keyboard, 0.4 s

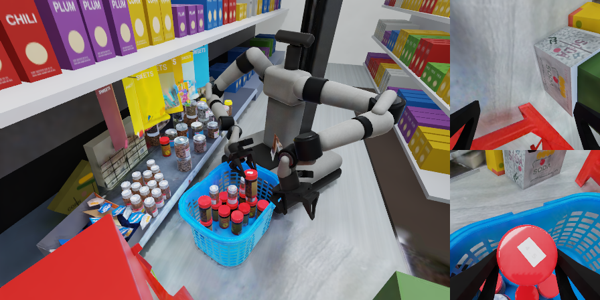R 96 576 683, 44 46 -78, -86 -3 -50, 51. L 222 551 464, 30 88 -36, 66 -47 -59, 89. Camera 761, 0 56 83, 100 0 0

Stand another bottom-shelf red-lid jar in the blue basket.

R> f1 w2 x40
